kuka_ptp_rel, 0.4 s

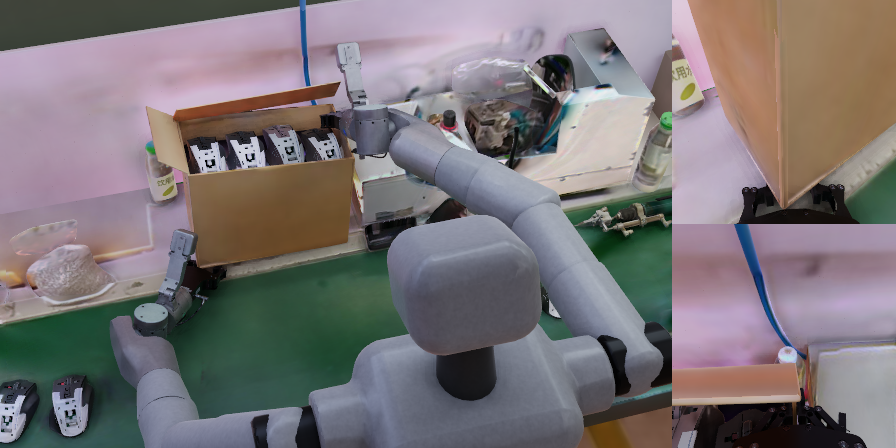R joints 88 -5 -98 -29 120 21 -34, 764 -24 243, 81 5 -58, 1 -100 -8, 5. L joints -32 31 28 -44 -28 -3 -35, 636 279 14, 79 -49 -37, -54 -84 -3, 36. Camera -497 292 1440, 63 -16 -76, -24 -97 0

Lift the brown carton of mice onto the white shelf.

R: PTP_REL {A1 0.01, A2 -0.26, A3 -0.23, A4 -0.66, A5 -0.22, A6 -0.31, A7 -0.75}
R: GRIP(0.0)
L: PTP_REL {A1 2.07, A2 2.16, A3 -1.00, A4 -2.15, A5 -0.98, A6 -0.12, A7 -0.85}
L: GRIP(35.9)
